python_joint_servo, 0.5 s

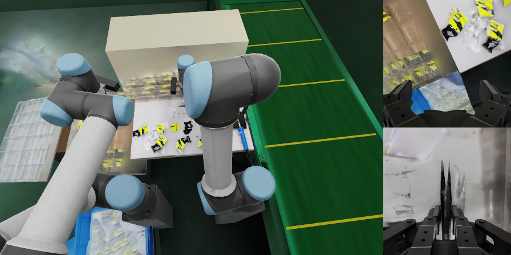R joints -171 -66 115 -137 -90 284, 492 -8 20, -3 0 -100, 100 -8 -3, 14. L joints -193 -124 129 -95 -90 12, 277 303 242, -1 0 -100, -43 -90 0, 85. Camera -157 4 924, 48 -2 -88, -7 -100 -1
right.servo_j([-2.977, -1.159, 2.005, -2.387, -1.565, 4.960])
right.gripper.move(0.014)
left.servo_j([-3.377, -2.159, 2.255, -1.661, -1.572, 0.213])
left.gripper.move(0.085)

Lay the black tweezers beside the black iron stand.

right.servo_j([-2.977, -1.194, 1.992, -2.336, -1.564, 4.960])
right.gripper.move(0.013)
left.gripper.move(0.084)
